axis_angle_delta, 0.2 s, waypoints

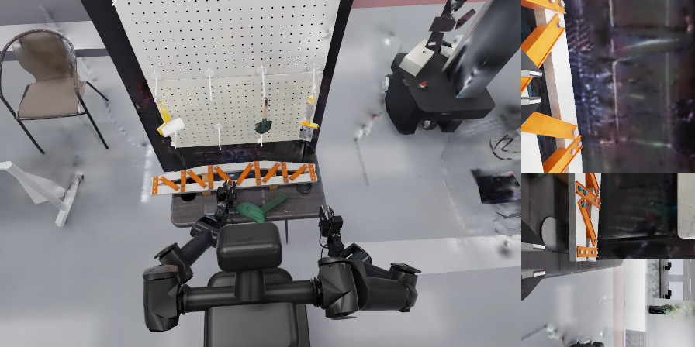R 416 -333 116, 96 2 -26, 2 -100 0, 19. L 590 91 85, 96 -20 -22, -20 -98 -1, 19. Camera -129 -26 1452, 49 -2 -87, -5 -100 -1

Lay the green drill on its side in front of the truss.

right position: 0.0 0.1 0.0; rotation: 0.32 -0.36 0.88 0.4; gripper: 2.0
left position: -0.4 -0.3 1.0; rotation: 0.21 0.78 0.59 7.6; gripper: 2.0
